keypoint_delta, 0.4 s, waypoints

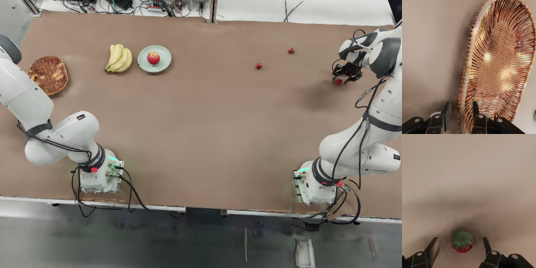R 810 1094 772, -1 100 -2, 92 1 -39, 59. L -909 1085 693, 44 79 42, 54 -61 58, 30. Camera 1120, 1 93 37, 100 -1 0

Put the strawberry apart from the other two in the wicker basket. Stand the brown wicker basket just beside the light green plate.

R504514505538501487466500519 L501505506479521483512484519
